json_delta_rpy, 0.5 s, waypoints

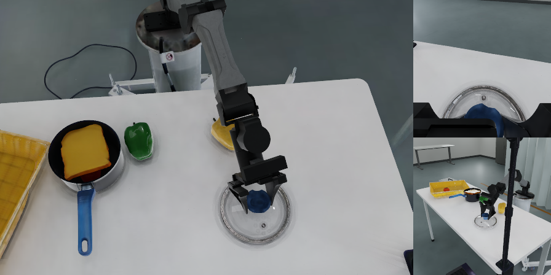R 673 101 49, 82 13 -55, 15 -99 -1, 58. Camera 973 -88 971, -48 10 -87, 18 98 1

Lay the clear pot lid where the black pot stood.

{"arm": {"position": {"x": -10.1, "y": 93.6, "z": 27.1}, "rotation": {"roll": 0.6, "pitch": -3.7, "yaw": 7.8}, "grip": 0.23}}
